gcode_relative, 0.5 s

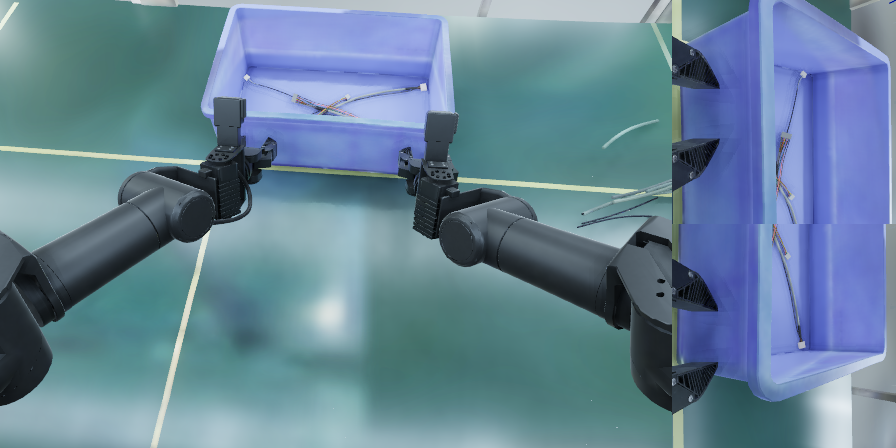R 717 -150 107, 81 -3 -58, -4 -100 0, 48. L 728 189 105, 81 -3 -58, -4 -100 0, 48. Camera 164 -3 834, 47 3 -88, 5 -100 0

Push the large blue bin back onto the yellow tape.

T1 G91 G1 X-62.1 Y0.2 Z45.7 A0.0 B0.0 C0.0 S47.7
T2 G91 G1 X-61.8 Y-0.7 Z46.6 A0.0 B0.0 C0.0 S46.5
